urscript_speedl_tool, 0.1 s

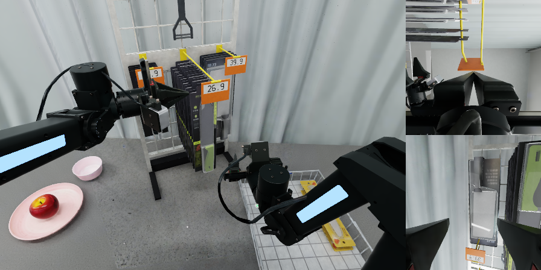R 127 432 464, -11 10 99, -99 1 -11, 69. L -46 215 442, 93 0 37, 0 -100 0, 0. Camera 709, -1 60 80, 100 1 0

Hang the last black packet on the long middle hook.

speedl(in_tool([0.000, 0.000, 0.000, 0.00, 0.00, 0.00]), a=5) # right
rq_move(50) # right
speedl(in_tool([0.000, 0.000, 0.000, 0.00, 0.00, 0.00]), a=5) # left
rq_move(255) # left
